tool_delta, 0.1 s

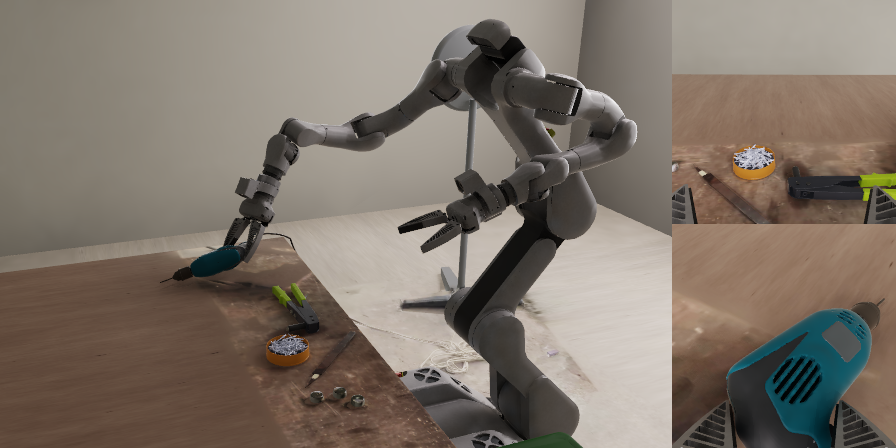R -279 769 1862, -37 77 -52, -80 1 59, 72. L 184 618 1595, -89 34 -30, -32 0 95, 119. Camera 840, 0 34 94, 100 0 0

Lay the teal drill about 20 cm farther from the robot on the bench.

R532518506499504499460
